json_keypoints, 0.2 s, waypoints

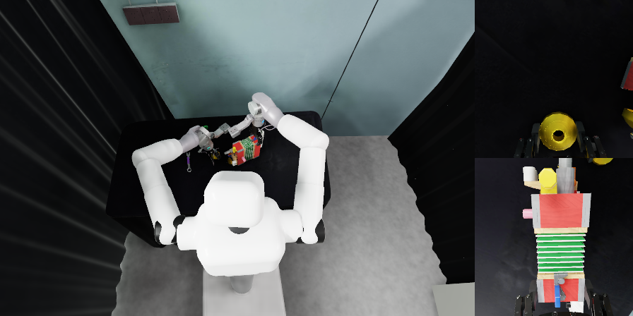R 536 -89 159, 0 0 -100, 88 48 0, 60. L 525 128 16, 18 -18 -97, -69 -72 0, 50. Camera -193 4 1278, 48 0 -88, 0 -100 0
{"right": {"points": [535.9, -89.0, 279.3, 500.7, -108.0, 159.3, 570.9, -69.7, 159.3]}, "left": {"points": [503.2, 149.0, 131.6, 500.6, 102.4, 15.6, 549.2, 153.1, 15.4]}}

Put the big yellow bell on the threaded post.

{"right": {"points": [535.8, -89.0, 279.3, 518.3, -98.2, 159.3, 553.0, -79.3, 159.3]}, "left": {"points": [501.3, 151.6, 141.7, 514.0, 117.4, 26.6, 533.4, 137.9, 26.1]}}
